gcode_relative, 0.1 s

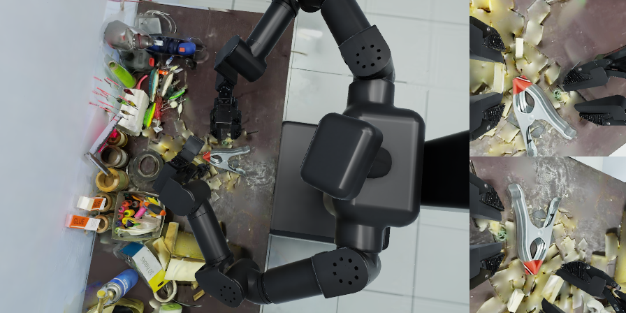R 350 -90 53, -5 55 -84, 100 10 0, 33. L 441 13 63, -15 -31 -94, -90 44 0, 43. Camera 276 98 1164, 3 -11 -99, -99 -13 -2

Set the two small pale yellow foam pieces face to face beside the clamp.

T1 G91 G1 X-10.1 Y1.1 Z-1.3 A0.4 B0.4 C3.0 S24.4
T2 G91 G1 X4.3 Y-14.5 Z0.3 A0.0 B0.0 C0.0 S36.7
